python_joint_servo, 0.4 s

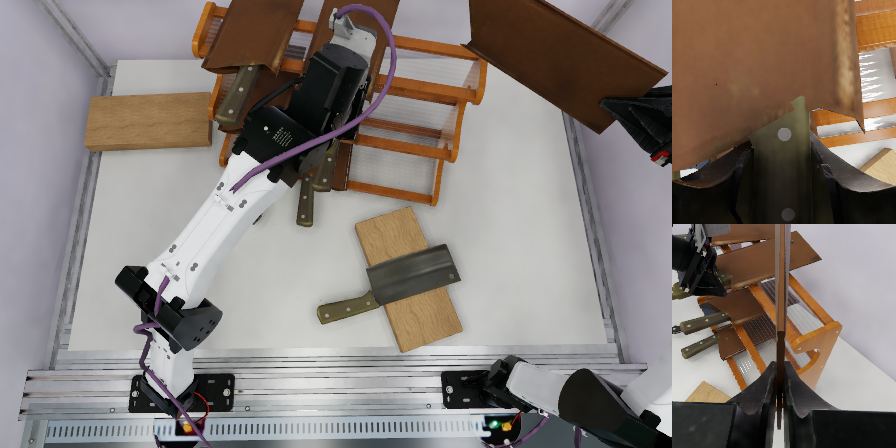R joints -31 84 111 -41 -76 -17, 339 -317 475, 69 72 -5, 72 -69 6, 5. L joints -39 121 135 -50 -17 -8, 457 -7 282, 78 -27 -57, -35 -94 -4, 31. Camera 56 15 885, 31 -2 -95, -1 -100 1
right.servo_j([-0.537, 1.459, 1.932, -0.707, -1.334, -0.300])
right.gripper.move(0.005)
left.servo_j([-0.685, 2.110, 2.349, -0.870, -0.293, -0.147])
left.gripper.move(0.031)

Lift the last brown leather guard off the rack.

right.gripper.move(0.000)
left.servo_j([-0.674, 2.088, 2.319, -0.895, -0.274, -0.156])
left.gripper.move(0.000)
